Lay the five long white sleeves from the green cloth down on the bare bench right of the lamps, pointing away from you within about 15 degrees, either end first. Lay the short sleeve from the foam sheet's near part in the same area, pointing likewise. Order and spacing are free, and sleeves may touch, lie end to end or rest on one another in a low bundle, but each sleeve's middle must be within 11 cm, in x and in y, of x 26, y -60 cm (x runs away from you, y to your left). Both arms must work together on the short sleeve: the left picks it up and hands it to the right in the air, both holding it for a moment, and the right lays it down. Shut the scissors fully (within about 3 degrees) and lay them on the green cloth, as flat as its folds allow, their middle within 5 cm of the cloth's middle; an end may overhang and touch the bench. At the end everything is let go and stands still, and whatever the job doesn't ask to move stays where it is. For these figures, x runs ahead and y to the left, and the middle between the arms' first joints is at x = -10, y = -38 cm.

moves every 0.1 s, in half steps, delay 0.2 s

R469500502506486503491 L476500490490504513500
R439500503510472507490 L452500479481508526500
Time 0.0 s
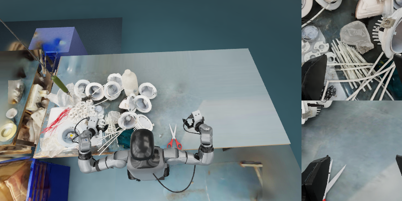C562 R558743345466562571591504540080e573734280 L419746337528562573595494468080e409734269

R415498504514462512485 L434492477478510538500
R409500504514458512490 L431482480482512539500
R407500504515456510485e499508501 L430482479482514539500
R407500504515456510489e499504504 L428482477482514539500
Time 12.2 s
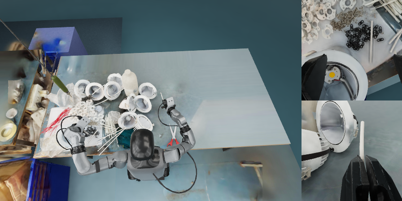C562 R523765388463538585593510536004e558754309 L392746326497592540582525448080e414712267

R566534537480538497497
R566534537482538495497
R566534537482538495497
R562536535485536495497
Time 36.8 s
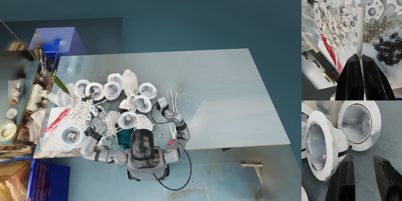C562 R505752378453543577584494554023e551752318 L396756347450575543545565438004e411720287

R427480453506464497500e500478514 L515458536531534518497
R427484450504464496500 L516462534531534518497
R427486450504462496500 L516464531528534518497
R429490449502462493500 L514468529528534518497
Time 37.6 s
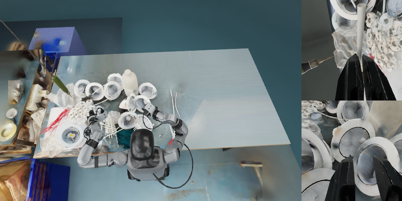C562 R480743361426541554552483584023e546745325 L399743358461542582506590457004e411718275

R435506444497460489500 L509468521529532522497
R435506444496460487500 L507468519529530522497
R436510451497462486500 L510470519529532522497e499510493
R437514452497464486500 L508468517529532522497e497510497
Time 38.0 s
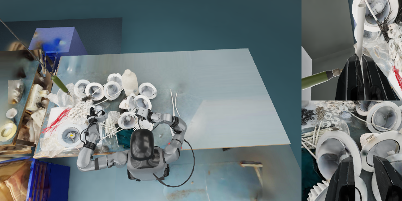C562 R468742350418546533526479594023e542739329 L401738361474522594487596474004e411718272

R437520455499466487500 L505468514529530522497
R436520456499468487500 L504478513526530522497
R434526460500472489500 L507474513525528517497
R434530463502474487500 L505474511522524515497
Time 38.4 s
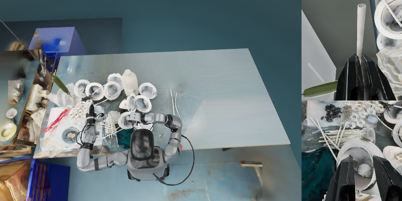C562 R457744340417554514502478597023e533735332 L402732364491503600471596495004e411719272

R433534465502476490500 L504476510520520515497
R434538469503480492500 L504476510520520515497
R435546473503482492500 L503476509521520513497
R438548476503484492500 L503474509520520512497
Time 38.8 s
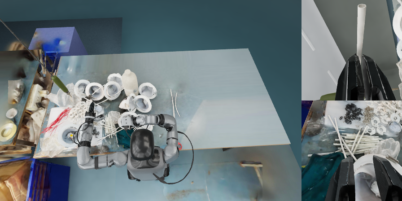C562 R446750332419559501484477596023e524733333 L404729366506491599462592511004e410720276

R438552482504488493500 L501474510520520512497
R441554487506492494500 L498472507521518513497
R442556489507492496500 L496470507522518512497
R444554488507492496500 L496480504514510506497
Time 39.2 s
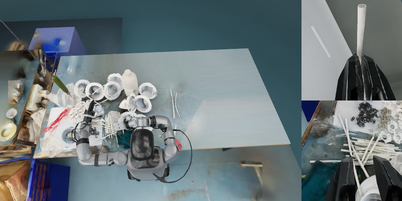C562 R436759327423563494473476593023e514734332 L406726368521481596457586526004e410721280

R449550488507492496500 L494488500507504502497
R456542492506494497500 L492490497
R463534494504496499500 L492490497
R472526499 L492490497
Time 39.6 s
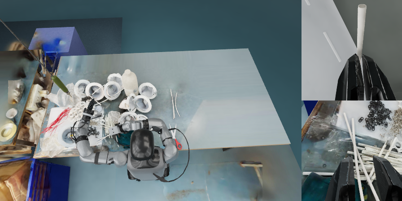C562 R427768324425566492467474591023e507736329 L406724369527478594455583533004e410721284

R476520498504498499500 L496492499
R480516497 L496492499
R483516497 L496492499
R485514495500498500500 L497492500
